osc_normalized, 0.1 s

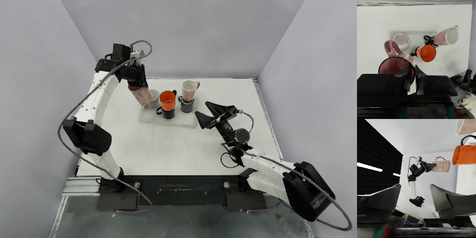R 266 -94 309, 79 52 31, 14 34 -93, 84. L 433 179 279, 57 -34 -75, -21 -94 27, 8. Camera -112 12 858, 51 0 -86, 0 -100 0

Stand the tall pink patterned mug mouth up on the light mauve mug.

[-0.002, 0.000, -0.001, 0.000, 0.000, 0.000, -1.00, 0.012, 0.012, -0.043, 0.041, -0.016, -0.007, 0.99]
